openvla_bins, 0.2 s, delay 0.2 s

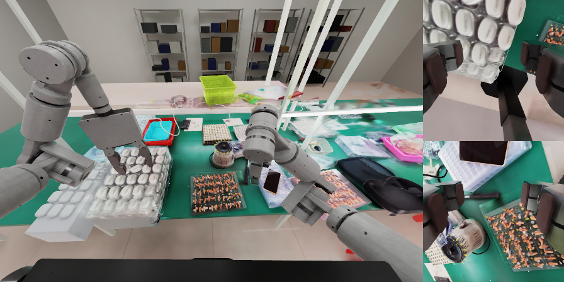R 239 163 719, 23 52 82, -37 83 -42, 101. L -346 121 641, 1 76 66, 94 -23 25, 102. Base. Camera 818, 0 -76 -65

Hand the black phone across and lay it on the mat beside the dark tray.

128 128 128 128 128 128 255 128 128 128 128 128 128 255 135 131 128
